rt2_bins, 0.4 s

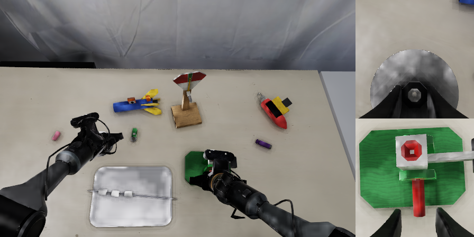R 239 -158 87, 37 -2 -93, -7 -100 -1, 33. L 360 212 91, 41 12 -91, 33 -94 3, 24. Camera -4 -3 926, 48 -5 -88, -2 -100 4

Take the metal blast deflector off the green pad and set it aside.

0 128 128 128 128 128 128 170 133 160 116 129 129 155 255
